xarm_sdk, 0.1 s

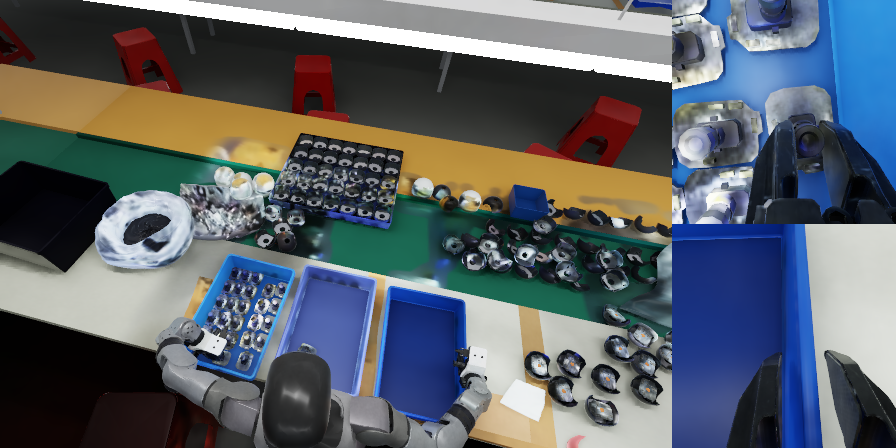R 224 -458 54, 79 -12 -60, -16 -99 -1, 24. L 191 293 29, -15 -40 -90, -94 34 1, 15. Camera -130 -46 1120, 62 0 -79, 5 -100 3
right.set_servo_cartesian([223.9, -457.9, 54.0, -179.4, -53.0, -9.7])
right.set_gripper_position(251)
left.set_servo_cartesian([190.5, 292.7, 29.5, 179.5, -25.6, -109.8])
left.set_gripper_position(158)

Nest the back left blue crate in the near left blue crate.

right.set_servo_cartesian([224.0, -457.5, 54.1, -179.6, -53.1, -9.4])
right.set_gripper_position(0)
left.set_servo_cartesian([190.3, 292.8, 29.7, 179.5, -25.6, -109.8])
left.set_gripper_position(0)
